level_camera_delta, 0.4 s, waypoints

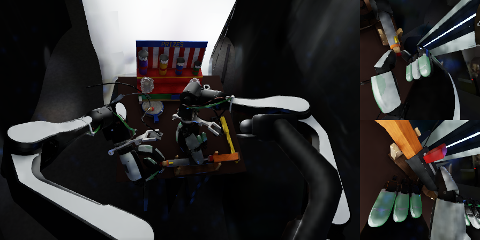R 162 750 328, -17 27 -95, 3 -96 -28, 29, tips 45 99 68, 47 45 73, 21 76 6, 35 73 -11, 48 72 -25. L 39 753 311, 61 74 29, 7 32 -95, 13, tips 31 -90 71, 31 -50 73, 20 -73 13, 36 -71 1, 49 -73 -16. Camera 800, 11 83 55, 99 -13 0

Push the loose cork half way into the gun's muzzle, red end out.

R497500500500501501471t500500500l500500500 L506498501500500499507t500500500i500500500
